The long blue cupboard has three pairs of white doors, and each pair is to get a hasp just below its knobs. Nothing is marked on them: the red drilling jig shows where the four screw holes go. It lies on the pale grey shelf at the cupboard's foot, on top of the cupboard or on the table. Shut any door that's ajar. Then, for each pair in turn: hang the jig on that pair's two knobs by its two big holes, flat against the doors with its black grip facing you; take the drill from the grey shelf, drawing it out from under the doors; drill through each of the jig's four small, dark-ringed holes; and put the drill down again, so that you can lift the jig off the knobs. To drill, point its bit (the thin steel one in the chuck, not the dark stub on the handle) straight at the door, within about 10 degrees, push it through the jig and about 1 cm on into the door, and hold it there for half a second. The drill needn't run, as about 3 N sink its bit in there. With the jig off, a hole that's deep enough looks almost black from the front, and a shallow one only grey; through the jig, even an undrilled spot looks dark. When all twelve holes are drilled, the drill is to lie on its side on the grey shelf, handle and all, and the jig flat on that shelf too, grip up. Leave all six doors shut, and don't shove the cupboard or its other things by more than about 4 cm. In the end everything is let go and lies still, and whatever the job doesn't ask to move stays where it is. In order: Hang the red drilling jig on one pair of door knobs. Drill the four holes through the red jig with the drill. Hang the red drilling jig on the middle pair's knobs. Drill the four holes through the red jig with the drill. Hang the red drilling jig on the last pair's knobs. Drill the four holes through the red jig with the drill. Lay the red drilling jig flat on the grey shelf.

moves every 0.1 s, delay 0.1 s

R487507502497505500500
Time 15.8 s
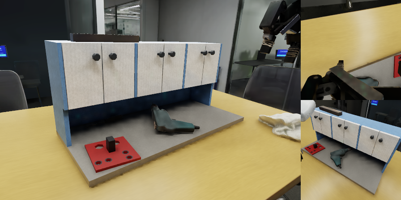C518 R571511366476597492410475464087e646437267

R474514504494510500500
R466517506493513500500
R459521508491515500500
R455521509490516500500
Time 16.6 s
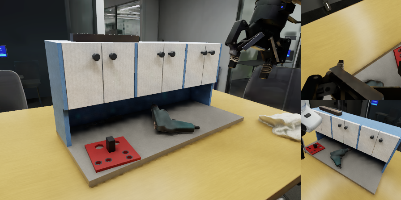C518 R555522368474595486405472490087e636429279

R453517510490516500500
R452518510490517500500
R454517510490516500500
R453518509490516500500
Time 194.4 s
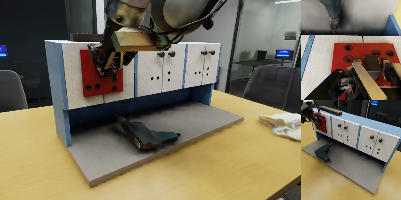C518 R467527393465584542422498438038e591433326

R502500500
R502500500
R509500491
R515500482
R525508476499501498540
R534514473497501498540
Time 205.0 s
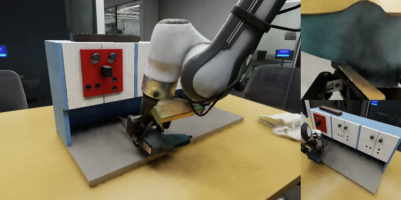C518 R498576382484597519417497445068e587438334

R522459474
R520450471501499500490
R514434476500498499490
R509421482500497498490
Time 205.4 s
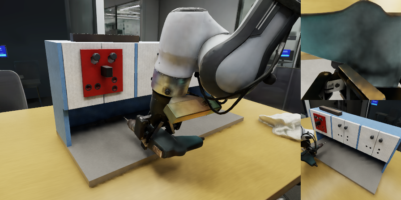C518 R504571371485597517417497445068e594432326

R502411491501495497490
R500428500502496498490
R496428502501495498490
R489440511500496499490
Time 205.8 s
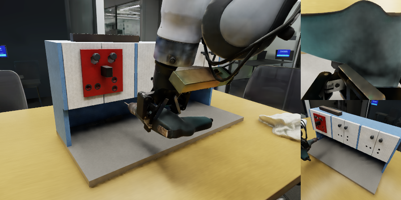C518 R505553364487598517417499444068e604426315

R481445518499495499490
R481457520500496500490
R484469517500496500490
R489478514499497500490
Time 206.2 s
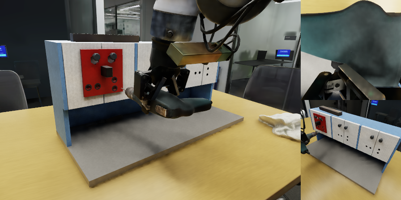C518 R503542365488598517418500442068e608425312

R492482512
R492483512
R491482513
R491484513
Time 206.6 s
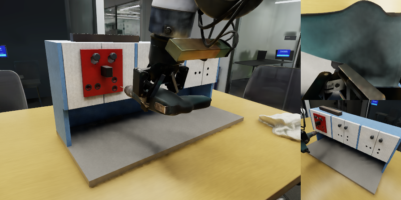C518 R503541366489598516419500442068e608425312

R493488511
R496494507
R498500502
R499503499
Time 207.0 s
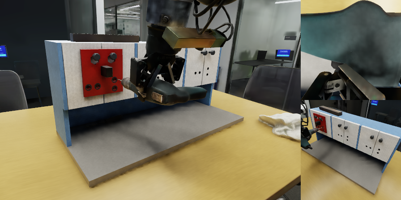C518 R501537369488598516420500440068e607425312

R500503497
R500501498
hold
hold
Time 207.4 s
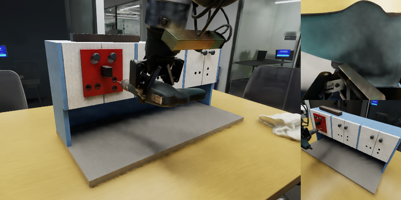C518 R501538369488598515420500440068e607425313

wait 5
R499499501
R498500503
R497500505
R496501506
R495502507
R494504508
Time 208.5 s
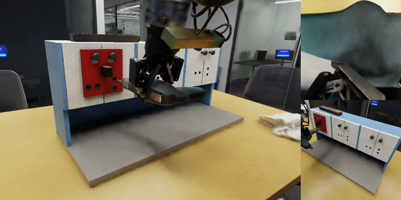C518 R500537370488598515420500440068e607425313

R493505508
R492505508
R492505509
R492505509
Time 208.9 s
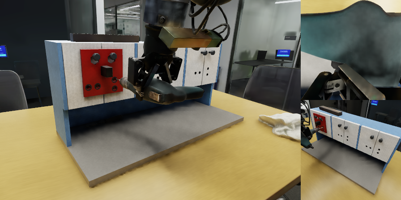C518 R499537371487598515420499441068e606426313

R493505509
R494505510
R495505508
R496505507
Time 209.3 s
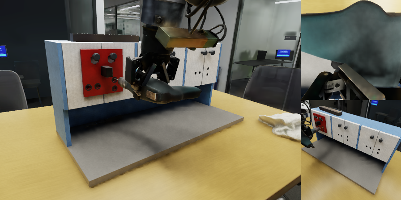C518 R498537372487598515419498441068e605426315

R498504506
R498504505
R499504505
R499504505
R500504504
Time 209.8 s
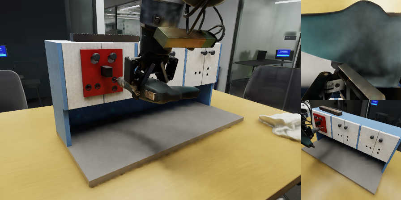C518 R497537373487598515419498441068e604426315

R499503504
R499502503
R499501502
hold
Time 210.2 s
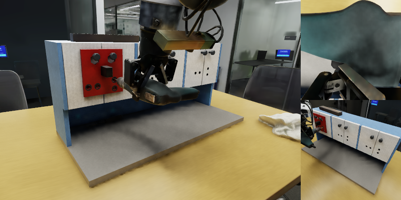C518 R497538373488598515420500440068e603427316

hold
hold
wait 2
R499497502
R497496505
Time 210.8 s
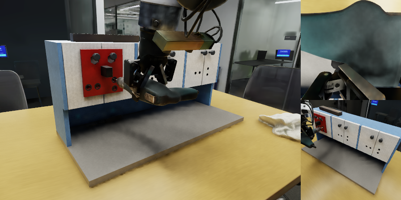C518 R497538374488598515420500440068e603427317

R495495507
R494494509
R492494511
R492494511
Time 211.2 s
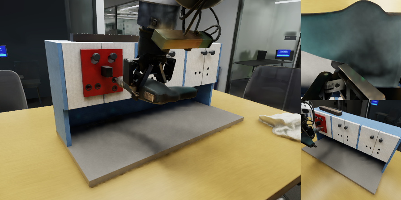C518 R496538375489598515420500440068e602427317

R492495511
R491495512
R491494512
R491495512
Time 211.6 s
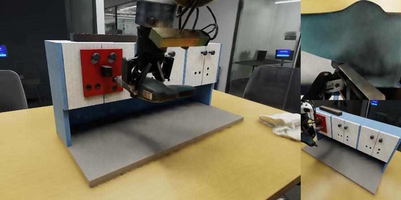C518 R496537376490598515420501440068e601427318

R491496512
R491496512
R491496512
R491496512
R491496512501501503490
R491496512501501503490
R491496512501501503490
R491496512501501503490
R491496512501501503490
R495499505501501503490
R499503499501501503490
R504502492501501503490
R508502486501501503490
R513502480501501503490
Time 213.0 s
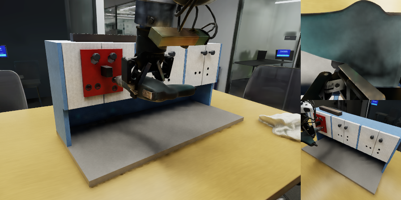C518 R496537376490598514420501440068e601427318

R518500475
R521499471
R523497469501502502490
R518507474500502503490
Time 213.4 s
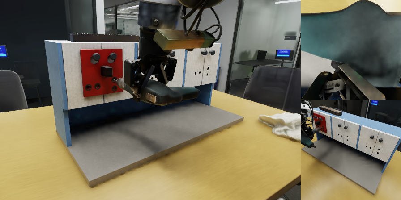C518 R498538372490598515421501438068e603427316

R514515480500503503490
R509520486500503503490
R505520493499503503490
R501518497500503502490
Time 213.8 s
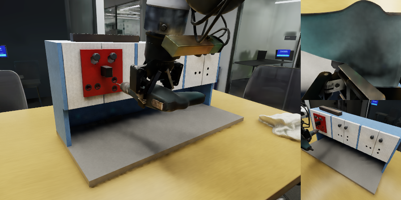C518 R501541368490598515422501438068e605426314

R499514500500503502490
R497510503500503502490
R496507505500503502490
R495504507501503502490
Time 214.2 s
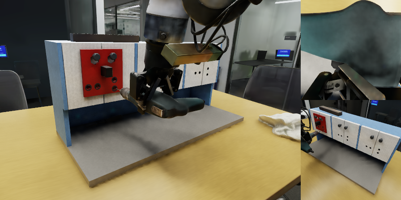C518 R501545368490598514421501438068e604426315

R494501508501503502490
R494500508501503502490
R495500505500503502490
R497501503500503502490
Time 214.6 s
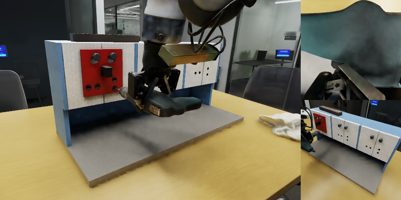C518 R499545371489598515421501438068e603427316

R499502501500503502490
R500503499
R500502499
R500502499
R500502499
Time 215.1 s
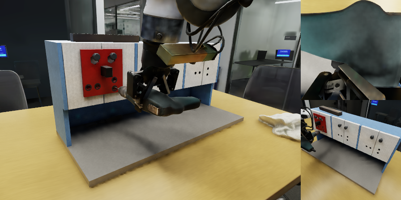C518 R499545371489598515421500439068e602427317

R500502499
R501502498
R502501497
R502500497
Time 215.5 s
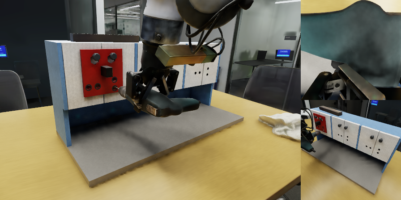C518 R498545372488598515420499440068e602427317

R502499498
R502498499
R502498500
R502498500
R506497495
R508496490
R509496489
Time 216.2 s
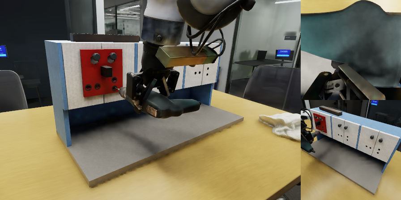C518 R499545371488598515420499441068e602427317

R506499492
R503501496
R500504500
R498506502
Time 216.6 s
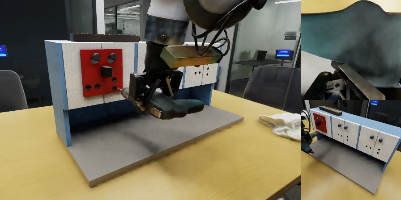C518 R501545369488598515420500440068e604426315

R496504505
R494503508
R493502508
R492502507
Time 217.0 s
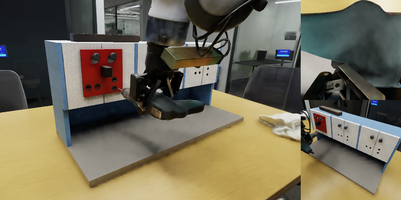C518 R501546369488598516420499440068e604426315

R492503506
R492503505
R492503505
R492503505
R492502505
R494502504
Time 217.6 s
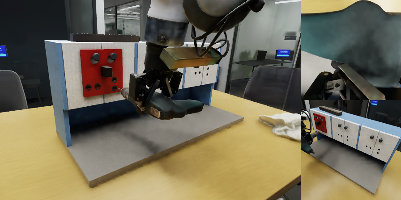C518 R500546370487598516420499440068e603427316

R497501503
hold
hold
R502499497
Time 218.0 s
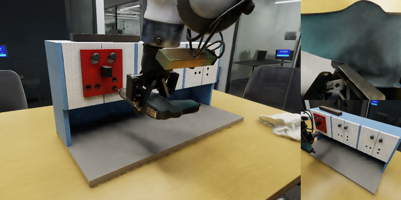C518 R498547372487598515419499441068e601427318

R502499497
R502499497
R503499498
R503499498
R503499499
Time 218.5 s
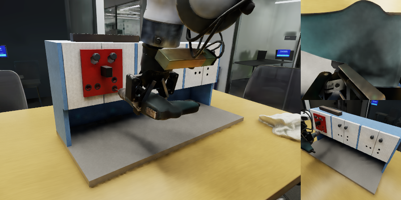C518 R498547371487598515420499440068e601427318

R503499499
R502499501
R501499503
R499499504
R497500506
R496500506
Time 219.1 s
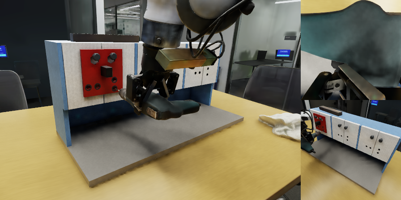C518 R498547372488598515419499441068e601427318

R494500507
R495501506
R495502505
R495503504
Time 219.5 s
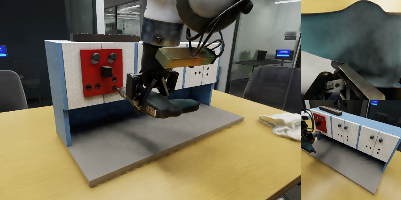C518 R498546373487598516419499441068e601427318

R496503504
R496503504
R496503504
R496503504
R497503503
R498502502
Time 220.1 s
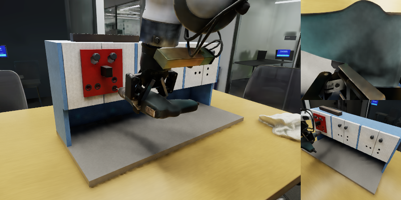C518 R498547373488598515419499441068e601428319

R498500502
R498499502
R498498502
R498498502
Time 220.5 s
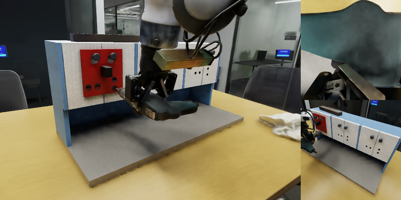C518 R498547373488598515420500441068e600428319

R498498502
R496496504499499500490
R495494506498499499490
R493492508
R491492508497500499490
R490493508497501500490
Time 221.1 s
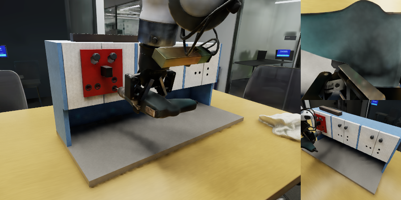C518 R497547375490599514420501439068e599428320

R490494508
R490495507
R490495508
R488496509
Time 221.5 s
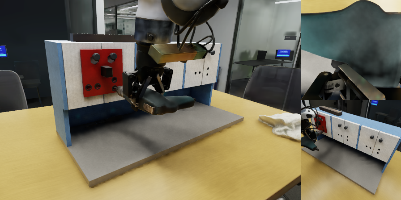C518 R496546376492599513421502439068e598429321

R488496509499502503490
R488496509500502503490
R488496509500502504490
R488496509500502504490
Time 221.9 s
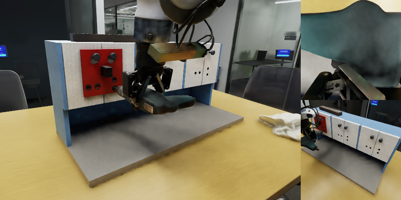C518 R497546376493599512421502439068e598429322

R488496509500502504490
R488496509500502504490
R488496509500502504490
R488496509500502504490
R488496509500502504490
R488496509500502504490
R493499503500502504490
R498502497500502504490
R502502491500502504490
R507502485500502504490
R511501479500502504490
R516500473500502503490
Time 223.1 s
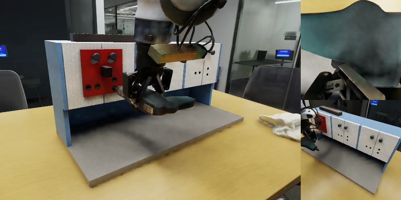C518 R496546376492599512421502439068e598429321

R521499467499502502490
R525499462
R513497460499503501490
R500495461499503501490
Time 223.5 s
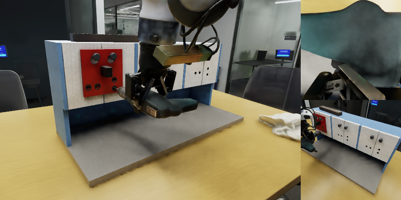C518 R498546372491599512421501438068e600428319

R488493462499503501490
R484494465498503500490
R486495471498504500490
R488497478498504499490
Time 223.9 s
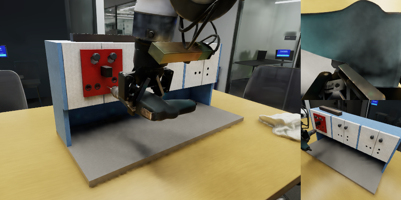C518 R494544364489599512422500437068e600428317

R489500484498504498490
R490502487498504498490
R492504492498504498490
R494505495498504498490
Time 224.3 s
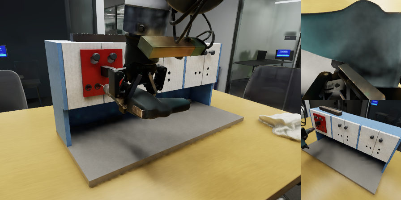C518 R490542362489599512422499438068e599428317

R497506497499504498490
R499506496499503498490
R501504497499503498490
R501503498499503498490
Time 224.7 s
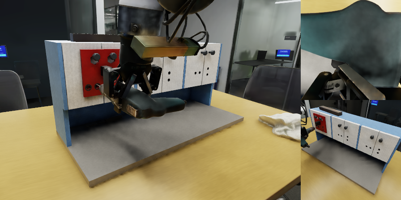C518 R487542363489599511422498438068e597429319

R501502498499503498490
R501502498499503499490
R501502498500503499490
R501502498500503499490
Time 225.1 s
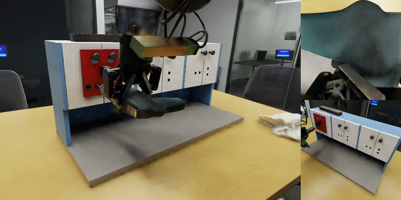C518 R487542363490599511422499438068e597429319

R501502498500503499490
R500502498500503499490
R500502498500503500490
R501502498
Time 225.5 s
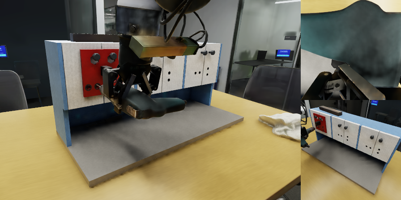C518 R487542363491599511421499439068e596429319

R501501499
hold
R502501498
R502501498
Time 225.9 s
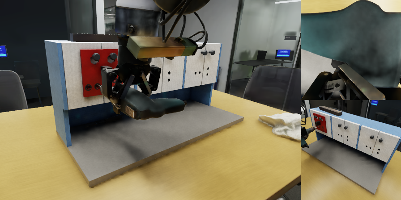C518 R487543363491599511420499440068e596429319

R502501498
R504501495499500499490
R506501493498500498490
R504501495
R502501498
R500500498
hold
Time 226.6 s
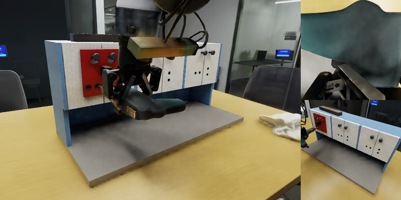C518 R488543363492599511420500440068e596429319

R500499498
R500499498
R500499498
R500499498
R499500498
R499500498
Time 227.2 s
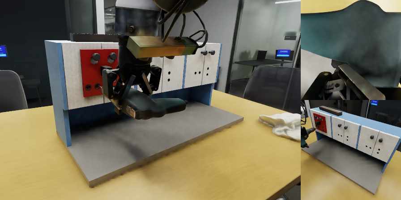C518 R488543363493599511419500441068e596430320

R499501498
hold
hold
hold
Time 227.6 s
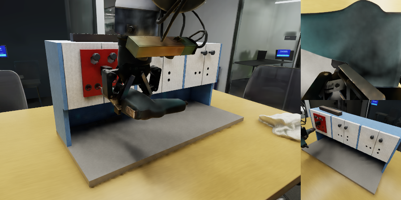C518 R488543362493599510419500441068e596430320

hold
hold
hold
hold
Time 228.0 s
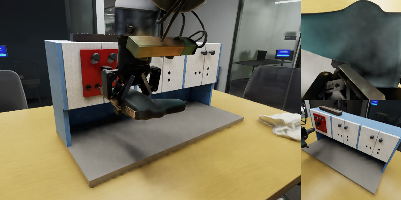C518 R487543362493599510420500440068e595430320

hold
R500499502
R498500503
R497500505
R497500506
R497501507
R497501508
R498501508
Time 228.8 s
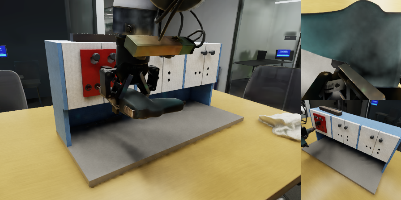C518 R486543363492599509420499440068e595430320

R499501507
R501501506
R501501505
R502501505
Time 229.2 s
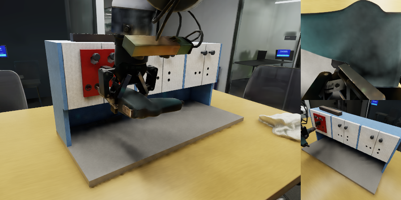C518 R486543363492599509420499440068e594430321

R502501504
R501501504
R501501504
R499499506
R498498509
R496497511
R495496513
R495496511
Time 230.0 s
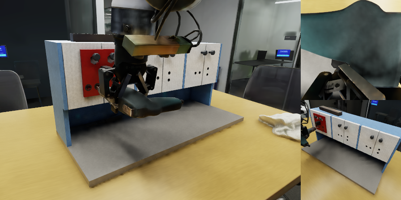C518 R485543364493599509420500440068e594431322

R495496512
R494496513
R494496514
R493496515
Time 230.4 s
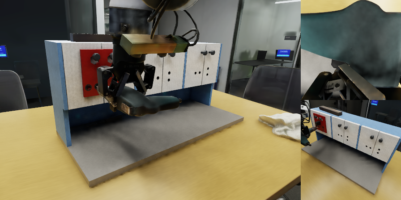C518 R484543366493599508420500440068e593431323

R494496513
R495496512
R494496511
R494496511
